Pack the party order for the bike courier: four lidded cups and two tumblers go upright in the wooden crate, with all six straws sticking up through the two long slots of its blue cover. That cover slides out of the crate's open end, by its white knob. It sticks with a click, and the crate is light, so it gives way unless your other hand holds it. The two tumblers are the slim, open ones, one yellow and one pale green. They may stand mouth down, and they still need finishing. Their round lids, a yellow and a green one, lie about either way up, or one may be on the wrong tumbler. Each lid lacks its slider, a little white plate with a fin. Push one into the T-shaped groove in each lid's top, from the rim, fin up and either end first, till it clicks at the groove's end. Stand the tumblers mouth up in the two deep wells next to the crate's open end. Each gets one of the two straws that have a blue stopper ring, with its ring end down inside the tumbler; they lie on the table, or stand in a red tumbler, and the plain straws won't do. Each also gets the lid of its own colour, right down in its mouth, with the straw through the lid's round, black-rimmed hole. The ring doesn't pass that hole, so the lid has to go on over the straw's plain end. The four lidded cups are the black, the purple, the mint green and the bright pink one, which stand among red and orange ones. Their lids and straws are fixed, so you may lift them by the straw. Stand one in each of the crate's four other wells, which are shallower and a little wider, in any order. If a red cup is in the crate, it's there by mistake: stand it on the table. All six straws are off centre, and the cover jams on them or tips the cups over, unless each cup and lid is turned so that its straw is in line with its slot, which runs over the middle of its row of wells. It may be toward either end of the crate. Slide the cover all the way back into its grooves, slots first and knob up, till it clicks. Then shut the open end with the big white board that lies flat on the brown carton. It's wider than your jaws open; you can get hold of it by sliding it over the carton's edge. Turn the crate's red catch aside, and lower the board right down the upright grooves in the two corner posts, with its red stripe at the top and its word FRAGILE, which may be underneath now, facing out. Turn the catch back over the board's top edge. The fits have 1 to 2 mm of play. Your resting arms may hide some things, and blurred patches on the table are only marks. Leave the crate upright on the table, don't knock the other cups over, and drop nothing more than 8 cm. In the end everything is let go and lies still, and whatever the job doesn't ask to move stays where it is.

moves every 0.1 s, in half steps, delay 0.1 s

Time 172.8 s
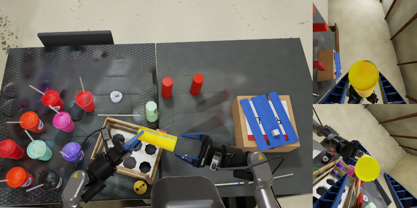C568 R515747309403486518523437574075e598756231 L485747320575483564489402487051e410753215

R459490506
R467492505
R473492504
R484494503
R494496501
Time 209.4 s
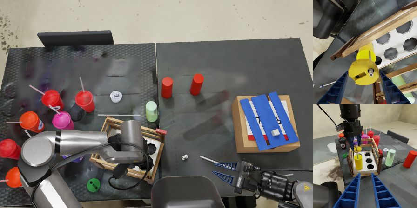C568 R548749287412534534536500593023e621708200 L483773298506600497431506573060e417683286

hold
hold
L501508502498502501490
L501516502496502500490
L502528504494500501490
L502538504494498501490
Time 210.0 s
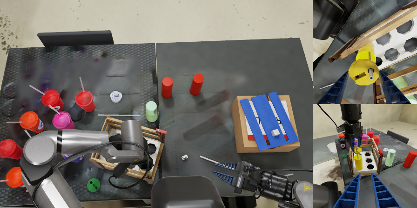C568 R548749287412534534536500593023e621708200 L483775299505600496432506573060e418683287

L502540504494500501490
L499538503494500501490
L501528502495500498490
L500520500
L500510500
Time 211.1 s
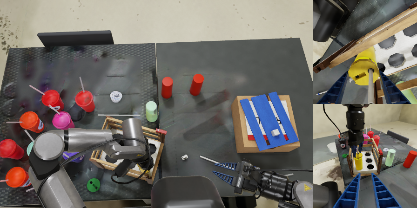C568 R548749287412534534536500593023e621708200 L483786299506599490432511572060e420690289

L499506503
L497504504
L497502504
L499504503
L499506503
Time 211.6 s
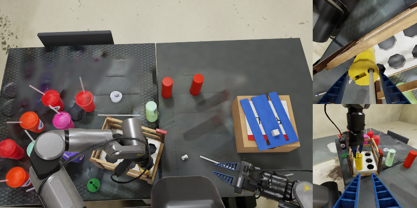C568 R548749287412534534536500593023e621708200 L483787300505599490432511573060e420691290

L500506500507500506490
L501506497513500509490
L502504495515502508490
L502504495512502506490
L501502497506502504490
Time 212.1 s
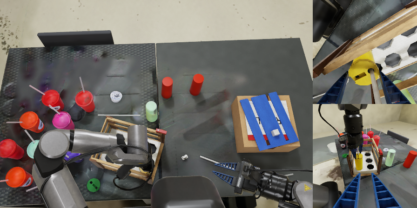C568 R548749287412534534536500593023e621708200 L483788300501600499431502572060e423690291

hold
hold
hold
hold
R497512499499500498505 L500500500500500500514
R495522498499500498505 L500500500500500500509
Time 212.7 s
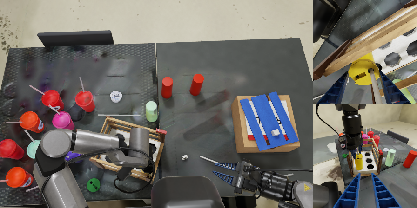C568 R549749287412534534536500593023e621708200 L483788299500600500432500573060e424690291

R488546493 L500500500500500500507
R484568490499498498500
R479592483496498497500 L500488500
R474608482498498496500 L500476500
R469616482496500497500 L501450502
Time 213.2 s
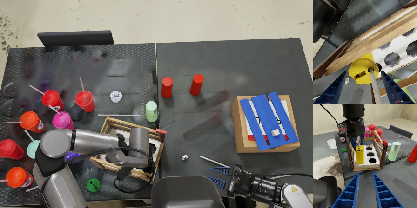C568 R545766284413537533535499594027e620714202 L483787299499600500431500573068e423689291

R468616484496500495500 L500430500
R465616483497498495500 L503434505502494495500
R465616483497498495500e461580503 L502448508503484492500
R464614486496500495500e454580502 L499472512503466483500
R462610489496502495500 L499490516504452476500
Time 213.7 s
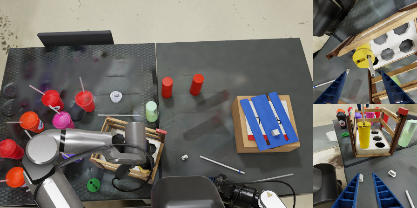C568 R538797279415543531534500594027e614730204 L483774300504600501425502566068e419682287

R466596490497500495500 L495504518503446474500
R472578491 L495508518503446474500
R480552496499500498500 L495514518501446475500e453532471
R488534497 L495520518500448478500e458538473
R494514501 L498520519500446476500
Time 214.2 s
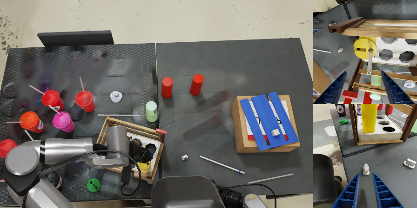C568 R531817277417546531535500594027e606742206 L483775306524596512405521522068e406685279

R497504499 L496520520500446476500
L492518520499446479500
L492518520497446479500
L492516520496446478500
L490514520496446478500e479544479
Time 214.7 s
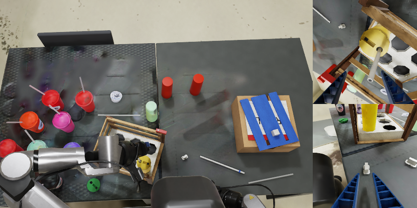C568 R531819277417546531535500594027e605743206 L481779312534590527413541473068e400693274

L487512519494446478500e481544478
L486510518494446478500
L482506518493446481500
L477504517491446480500
L475502518491446480500
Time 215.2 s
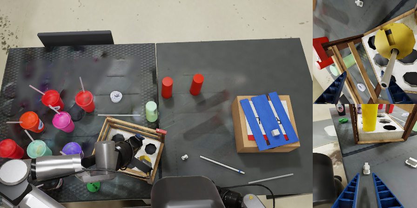C568 R530819277417546531535500594027e605743206 L477782318534585540448552433068e396701270

L470502516491444480500
L467500515491446480500e487526477
L464498513489446481500e486524476
L460498510488446479500
L458498509488446479500
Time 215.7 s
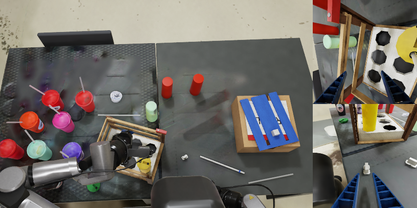C568 R530819277417546531535500594027e605743206 L470782322527584547499550413068e393706265

L451496504488446479500
L447494501488446479500
L443492496487446477500
L442492494486448476500
L438490490487448477500e478478449
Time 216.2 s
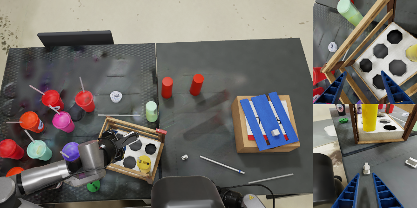C568 R530819277417546531535500594027e605743206 L458781322521584550547536419068e389704258

L432490488487446477500e479472446
L431490480488446475500
L427490477489448477500
L433490476488454479500
L441492479491458480500
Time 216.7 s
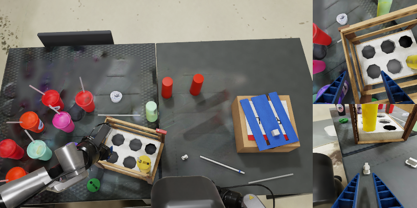C568 R530819277417546531535500594027e605743206 L440778317516586548588509453068e384692244

L456494486494470487500
L471498490495484494500
L488498497498492496500
L494498501
hold
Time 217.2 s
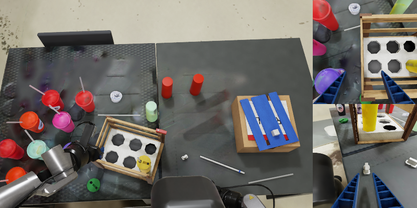C568 R530819277417546531535500594027e605743206 L432777315515587548596499471068e385684239

hold
hold
R492506506
R483512510499502498500
R476516514
R468518513
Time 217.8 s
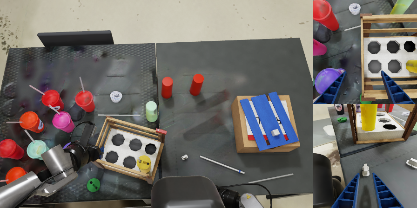C568 R528820278417547531535500594027e604745207 L432777315515587548596499471068e385683239

R472516511
R477514509
R489508505
R496504502
hold
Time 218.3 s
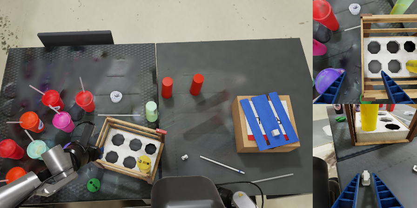C568 R523823280417547531535500594027e602749210 L432777315515587548596500471068e385683239

hold
R502502499500500500473 L502508499500500500468
R502502499500500500473 L504516500500500500468
R502500499498500501486 L504530498498500501480
R502500499498500501493 L499538498498498501495
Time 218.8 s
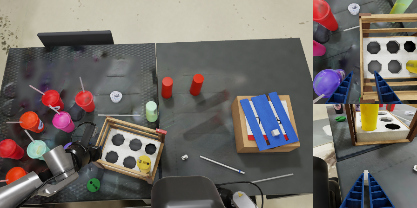C568 R522823280417547531535500594008e602749210 L433779315515586548596500471039e384685239

R503500501499500498493 L501536497
R503500501499500498493 L503532496
R502488499 L508518494
R502478499 L510508493
R497454499 L509502496
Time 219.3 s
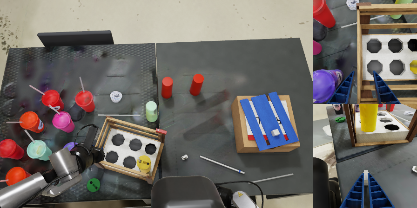C568 R522822281418547531535500594007e602748210 L434785315514587548596500472036e384692241

R492434502
R470412512501494502493
R453402522501492502493 Le497512493
R438398536505490502493 Le497514493
R429400538505490502493e502514555
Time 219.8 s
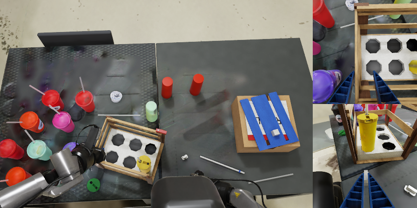C568 R516802285417547529534502594007e611742217 L435785314514587548596500471036e383693241

R426402540505492502493e479534548
R426404544505496502493
R436426537
R444442531504496500493
R463482520
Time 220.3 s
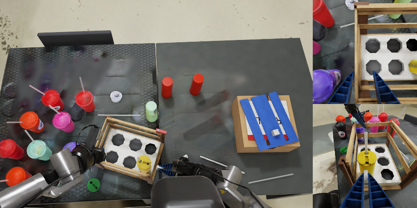C568 R499782294415547526530501596007e606750229 L435785314514587548596500472036e383694241

R473508513502498499493
R491530504
R496526502
R502518499
R501506497 Le499508494
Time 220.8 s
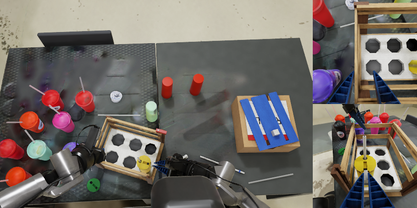C568 R494784296415547525528500596007e601753234 L435785314514587547596500472036e383694241

Le499508494
hold
hold
hold
R497506499
R494508501
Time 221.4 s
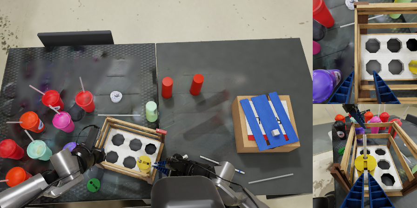C568 R494784296415547525528500596007e601753233 L435785314514587547596500472036e383695240

R492508502
R493506503
R497502504
R499500503
hold
